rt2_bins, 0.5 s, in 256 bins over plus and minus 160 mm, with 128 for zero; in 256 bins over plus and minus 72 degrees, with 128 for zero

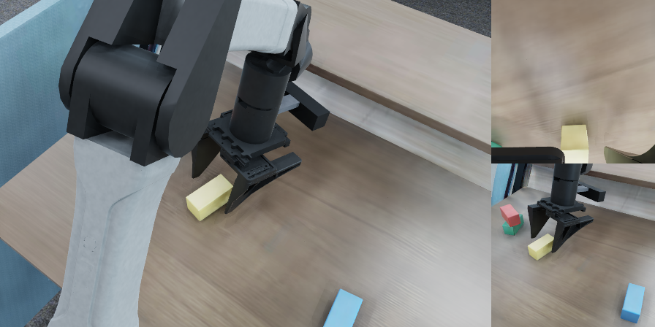R 293 77 29, -27 6 -96, -27 -96 2, 74. Camera 8 -182 594, 49 35 -80, 58 -81 0

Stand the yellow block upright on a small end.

0 128 128 128 128 128 128 0
